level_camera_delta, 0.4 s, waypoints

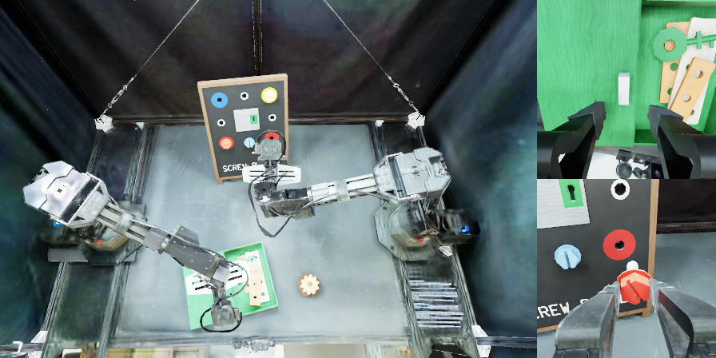R 18 756 449, 7 44 89, 100 -6 -5, 23. L -121 863 121, -1 100 -2, 96 2 27, 36. Camera 962, 0 90 44, 100 0 0

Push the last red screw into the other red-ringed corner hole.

R491517529502507496477 L489497503504500500499
